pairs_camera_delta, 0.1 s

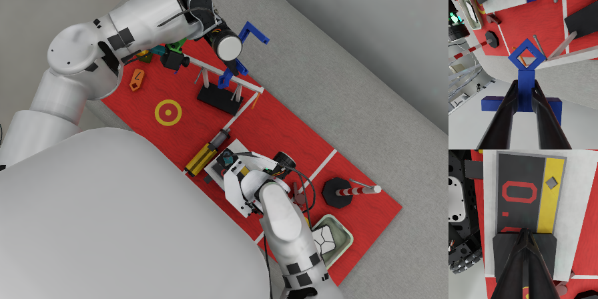R 38 63 705, -26 -8 96, 67 -73 12, 0. L 10 -145 616, 40 55 74, -38 -63 68, 14. Camera 795, 0 -15 -99

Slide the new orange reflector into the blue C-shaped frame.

R: position x=+7 y=+8 z=-1 rotation rx=-0.1 ry=-0.1 rz=+0.1 | L: position x=+0 y=+0 z=+0 grip=-14
